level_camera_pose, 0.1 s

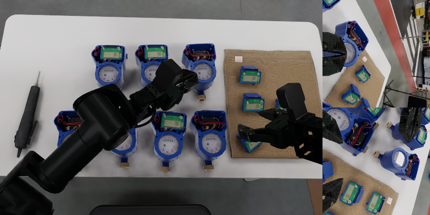R 282 799 231, -35 83 43, 86 9 51, 73. L 125 787 363, 65 48 58, 67 -1 -74, 0. Camera 943, 3 95 32, 100 -3 0
R570700308465583543586509551073 L531697341565548558567499426000

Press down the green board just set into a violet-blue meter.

R581708297461583540582511557079 L531695342566547559567500426000
